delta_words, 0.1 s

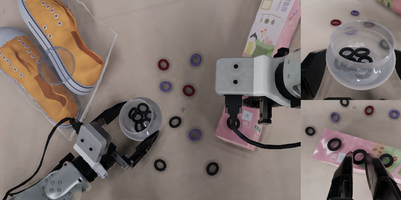R -55 631 150, -56 83 4, 8 0 100, 17. L -247 689 134, 66 31 68, 72 -1 -69, 75. Camera 713, -30 93 23, 95 31 0

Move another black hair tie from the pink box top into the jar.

R left 72 up 7 near 8 tipaway 0 close 7 L right 0 close 15
